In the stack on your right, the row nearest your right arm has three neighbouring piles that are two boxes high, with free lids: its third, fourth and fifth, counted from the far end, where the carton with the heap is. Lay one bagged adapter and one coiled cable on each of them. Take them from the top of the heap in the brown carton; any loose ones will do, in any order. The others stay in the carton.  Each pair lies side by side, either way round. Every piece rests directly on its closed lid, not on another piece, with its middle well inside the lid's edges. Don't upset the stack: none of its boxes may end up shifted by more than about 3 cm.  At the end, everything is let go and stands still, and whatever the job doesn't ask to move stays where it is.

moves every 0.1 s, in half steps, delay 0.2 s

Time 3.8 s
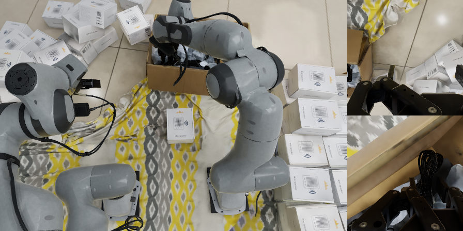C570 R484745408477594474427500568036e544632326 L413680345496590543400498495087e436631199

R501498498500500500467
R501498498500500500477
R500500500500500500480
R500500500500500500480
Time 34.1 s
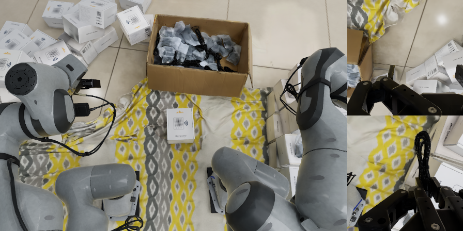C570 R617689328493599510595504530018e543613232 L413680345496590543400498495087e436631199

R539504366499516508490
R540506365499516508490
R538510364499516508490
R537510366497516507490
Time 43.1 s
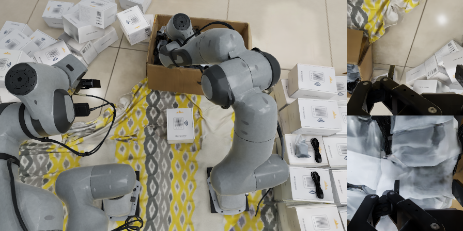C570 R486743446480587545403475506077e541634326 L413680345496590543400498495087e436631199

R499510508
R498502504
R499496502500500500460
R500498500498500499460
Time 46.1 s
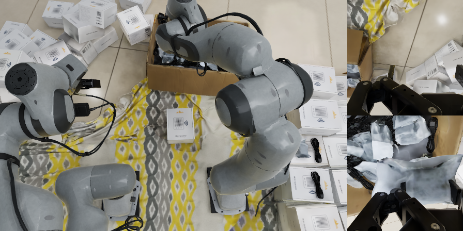C570 R497701428489591539406477527061e548612297 L413680345496590543400498495087e436631199

R603482405488524501490
R604490404488524501490
R603492405487524501490
R603490405488524501490
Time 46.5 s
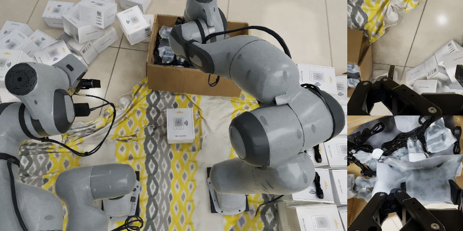C570 R518697409496595532413480546061e552606278 L413680345496590543400498495087e436631199

R603490405488524503490
R603490405489524504490
R600490407489524504490
R600490407489522504490
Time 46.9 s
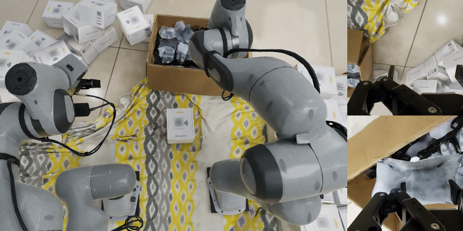C570 R539695390499597524423484562061e556605259 L413680345496590543400498495087e436631199

R601492405488522503490
R602490407489522506490
R602490407489522506490
R603490405489522506490
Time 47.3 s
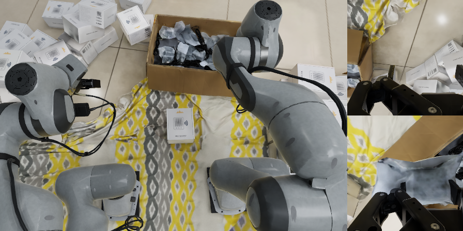C570 R560693372499599516436487575061e556608243 L413680345496590543400498495087e436631199

R601492405489522504490
R602492407490522507490
R600492407490522507490
R602490407490522509490
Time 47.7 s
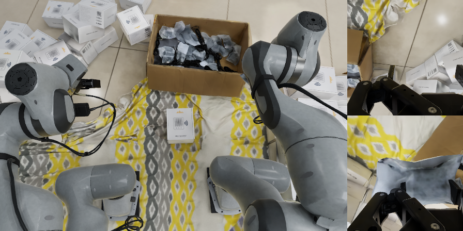C570 R582691353497599509450490586061e554612231 L413680345496590543400498495087e436631199

R599490408490522507490
R599490404490522509490
R595492400491522509490
R583494392491522509490
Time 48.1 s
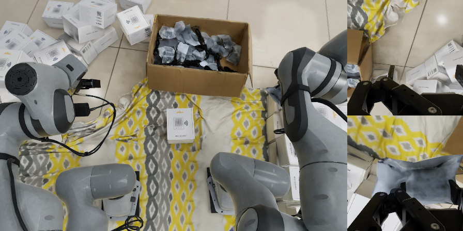C570 R603690333492600504466494594061e550615226 L413680345496590543400498495087e436631199

R572498385491522509490
R557504376491522509490
R550506371493522512490
R532510368493522512490
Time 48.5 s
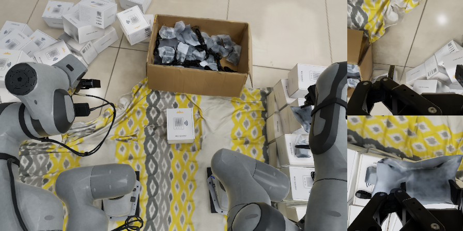C570 R618689310485599500482497598061e545617224 L413680345496590543400498495087e436631199

R522510366493522510490
R511516365495520511490
R508522364495520511490
R507544385496518509490
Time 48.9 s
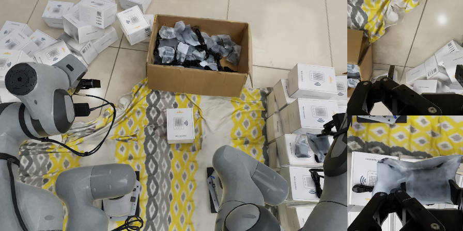C570 R624691286478597499497501600061e540619222 L413680345496590543400498495087e436631199

R507562405497514507490
R503588444498508505490
R505602469
R502602495
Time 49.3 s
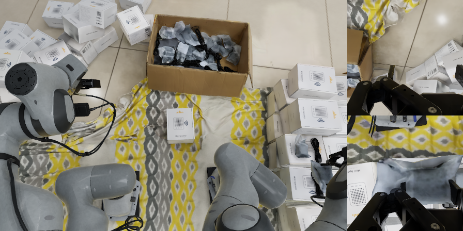C570 R625702262471596500510503599061e535621221 L413680345496590543400498495087e436631199

R502594496
R502568496
R501550498
R503532499
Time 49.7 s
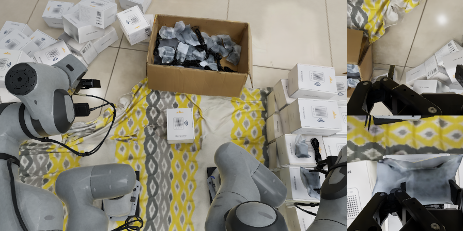C570 R625721262471596500510503599061e537620222 L413680345496590543400498495087e436631199

R500528500
R500518500
R500508500
R501502498500500500520
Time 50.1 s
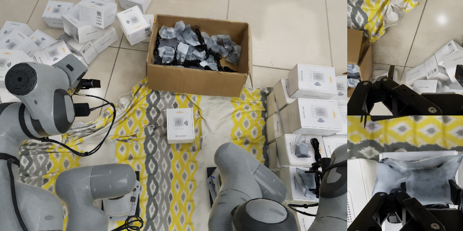C570 R625725262471596500510503599061e539619223 L413680345496590543400498495087e436631199

R501500498500500500520
R498502499500500500520
R498502499500500500513
hold
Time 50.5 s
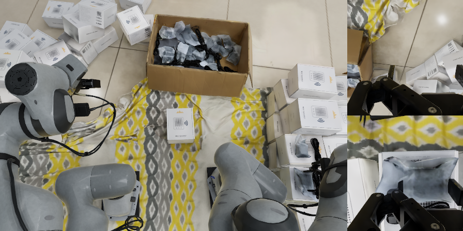C570 R625726262471596500510503599077e539619223 L413680345496590543400498495087e436631199

hold
hold
hold
hold
